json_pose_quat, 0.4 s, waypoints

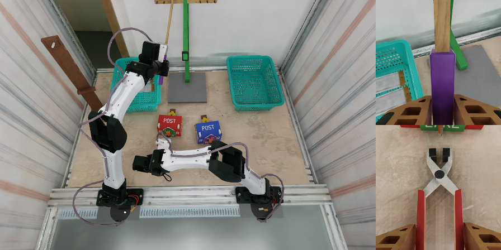R 169 105 45, 56 -3 -83, -4 -100 2, 40. L 538 112 263, 76 -21 -62, -27 -96 -2, 16. Camera -172 -3 950, 49 0 -87, -1 -100 -1
{"right": {"position": [0.169, 0.105, 0.045], "rotation": [0.013, 0.956, -0.016, 0.293], "gripper": 0.040}, "left": {"position": [0.538, 0.112, 0.263], "rotation": [0.053, 0.890, -0.127, 0.434], "gripper": 0.016}}

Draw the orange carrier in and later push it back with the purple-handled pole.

{"right": {"position": [0.169, 0.105, 0.051], "rotation": [0.009, 0.955, -0.018, 0.296], "gripper": 0.039}, "left": {"rotation": [0.054, 0.890, -0.128, 0.435], "gripper": 0.000}}
